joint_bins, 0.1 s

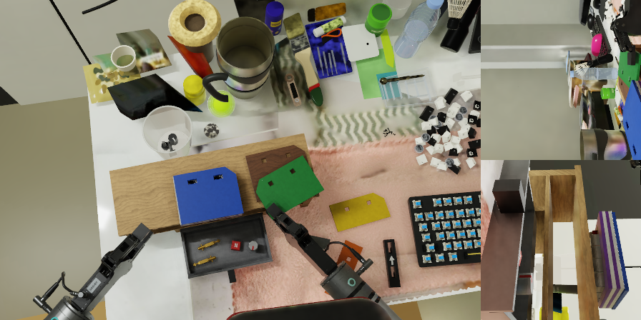R joints -13 115 -152 -52 -158 61 79, 273 -44 97, 82 58 0, 0 0 100, 17. L joints 10 -78 154 75 156 -68 -98, 251 169 189, 69 -73 1, 0 0 -100, 25. Camera 126 36 989, 27 -4 -96, -14 -99 0

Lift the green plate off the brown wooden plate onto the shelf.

129 129 128 129 128 129 128 64 128 128 128 128 128 128 128 107
